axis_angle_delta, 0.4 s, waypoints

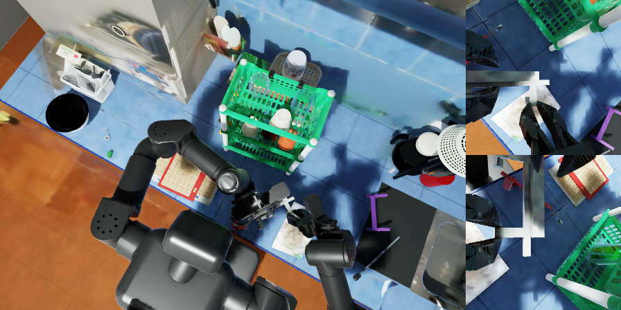R 324 -240 210, 16 45 -88, 79 -59 -16, 16. L 301 -138 275, 28 -25 -93, -59 -80 4, 31. Camera 124 -81 1435, 24 12 -96, 46 -89 0

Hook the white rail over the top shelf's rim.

right position: 0.0 0.0 0.0; gripper: 0.0
left position: 1.0 -0.9 -4.7; rotation: 0.55 0.82 -0.14 1.2; gripper: 3.1
